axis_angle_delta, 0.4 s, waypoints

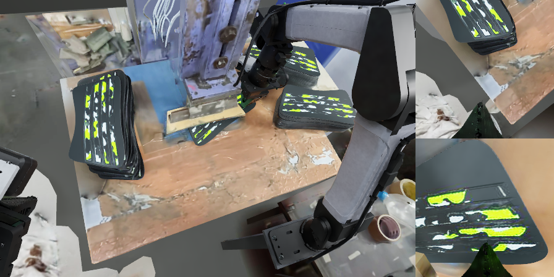R 358 -275 19, -11 19 -98, 14 -97 -20, 0. L 165 167 206, 45 -32 -83, -59 -81 -1, 0. Camera 60 2 574, 36 -24 -90, -28 -95 14

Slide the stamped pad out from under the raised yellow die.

right position: 6.1 1.9 2.0; rotation: 0.29 -0.88 0.39 11.9
left position: 0.0 0.0 0.0
